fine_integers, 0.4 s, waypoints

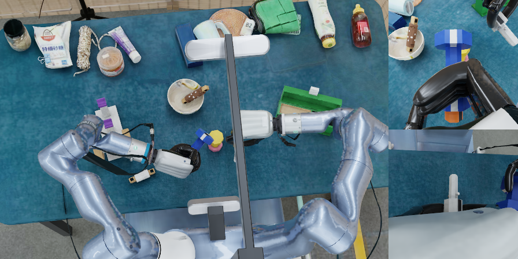R 313 -97 128, -29 34 -89, 8 94 33, 26, tips -6 96 115, -22 115 143, -25 79 89, -39 79 74, -58 82 68. L 305 36 126, 56 -51 -65, -73 -67 -10, 24, tips 3 97 119, 24 117 143, 24 77 86, 39 75 74, 56 75 66. Camera -133 70 1474, 35 -3 -94, -8 -100 0
31294,-9658,12765,-440,-27941,-4948,2598,-629,9589,11548,-2247,11508,14322,-2475,7918,8886,-3906,7925,7379,-5751,8232,6798,30454,3614,12644,23999,-11159,11598,2379,279,9670,11922,2389,11684,14339,2414,7722,8632,3945,7464,7417,5625,7546,6594

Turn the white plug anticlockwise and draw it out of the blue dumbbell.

27555,-12353,3765,168,-26761,-360,0,-626,9583,11561,-2246,11496,14318,-2468,7918,8867,-3906,7925,7379,-5751,8232,6798,30376,3633,12647,23986,-11138,11590,0,277,9658,11943,2388,11640,14326,2411,7723,8624,3945,7464,7417,5625,7546,6594
